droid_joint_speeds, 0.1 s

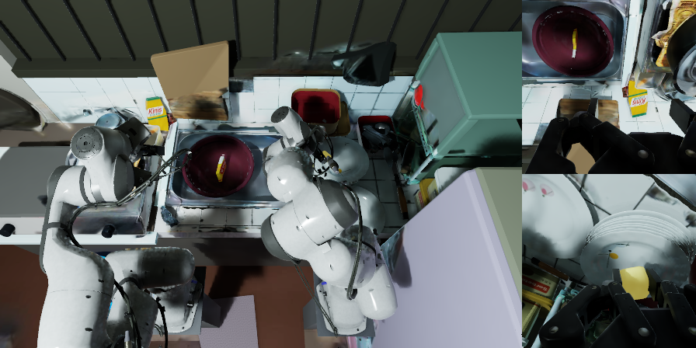R joints -79 -32 98 -135 1 132 76, 476 -247 269, 5 -53 -85, 87 44 -22, 37. L joints 2 -64 7 -160 4 126 5, 348 359 512, 49 2 -87, 1 100 2, 89. Camera -194 -25 1369, 48 2 -88, 1 -100 -1

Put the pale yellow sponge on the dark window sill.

[0.05, -0.19, 0.37, 0.57, -0.15, -0.55, -0.39, 1.00, 0.00, 0.00, 0.00, 0.00, 0.00, 0.00, 0.00, 0.00]
